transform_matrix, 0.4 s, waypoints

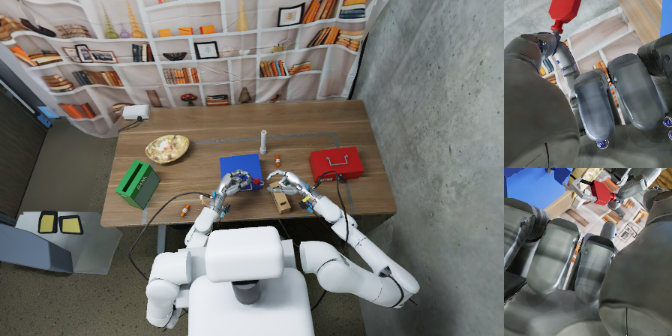R 363 -116 248, -1 96 -29, -98 5 20, 37, tips -57 -136 237, -55 -182 235, -27 -142 136, -6 -143 132, 16 -145 129. L 406 -37 234, 8 -100 6, 94 5 -34, 0, tips -41 165 219, -42 173 222, -21 153 127, 0 156 123, 20 157 118. Camera -143 -14 1345, 47 -3 -88, -8 -100 -1
right matrix: -0.203 -0.979 -0.014 0.363 -0.285 0.045 0.957 -0.116 -0.937 0.198 -0.288 0.248; gripper: 0.037; thumb: -0.057 -0.136 0.237; index: -0.055 -0.182 0.235; middle: -0.027 -0.142 0.136; ring: -0.006 -0.143 0.132; little: 0.016 -0.145 0.129
left matrix: -0.340 0.937 0.077 0.406 -0.083 0.051 -0.995 -0.037 -0.937 -0.344 0.061 0.234; gripper: 0.000; thumb: -0.041 0.165 0.219; index: -0.042 0.173 0.222; middle: -0.021 0.153 0.127; ring: 0.000 0.156 0.123; little: 0.020 0.157 0.118

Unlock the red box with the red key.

right matrix: -0.245 -0.969 -0.001 0.362 -0.220 0.055 0.974 -0.102 -0.944 0.239 -0.227 0.250; gripper: 0.040
left matrix: -0.345 0.933 0.101 0.404 -0.156 0.049 -0.986 -0.034 -0.926 -0.356 0.129 0.239; index: -0.042 0.172 0.222
